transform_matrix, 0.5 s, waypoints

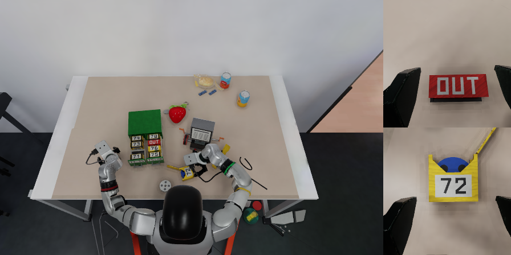R 285 -20 59, -18 48 -86, 93 36 0, 80. L 324 394 87, 54 52 -67, 68 -73 -1, 72. Camera -108 -15 1107, 51 1 -86, 5 -100 2
right matrix: -0.312 0.932 -0.184 0.285 0.802 0.362 0.475 -0.020 0.510 0.001 -0.860 0.059; gripper: 0.080
left matrix: 0.492 0.685 0.537 0.324 0.448 -0.728 0.519 0.394 0.746 -0.015 -0.665 0.087; gripper: 0.072

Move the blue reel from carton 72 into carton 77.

right matrix: -0.304 0.936 -0.178 0.280 0.815 0.352 0.461 -0.007 0.494 -0.004 -0.870 0.017
left matrix: 0.492 0.685 0.537 0.324 0.447 -0.728 0.520 0.394 0.747 -0.016 -0.664 0.087; gripper: 0.073
